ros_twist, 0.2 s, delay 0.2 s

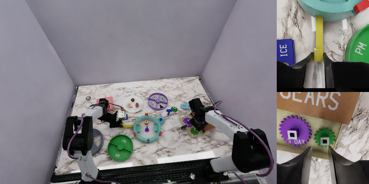R 261 -321 67, 22 -40 -89, -88 -48 -1, 32. L 333 162 48, -4 -77 -64, -100 5 0, 15. Camera -100 73 882, 65 -4 -76, -9 -100 -2

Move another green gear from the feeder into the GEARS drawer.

right_twist: {linear: {x: 0.119, y: 0.023, z: -0.042}, angular: {x: 0.00, y: -0.01, z: -0.10}}
right_gripper: {position: 0.033}
left_twist: {linear: {x: 0.000, y: 0.000, z: 0.000}, angular: {x: 0.00, y: 0.00, z: 0.00}}
left_gripper: {position: 0.001}
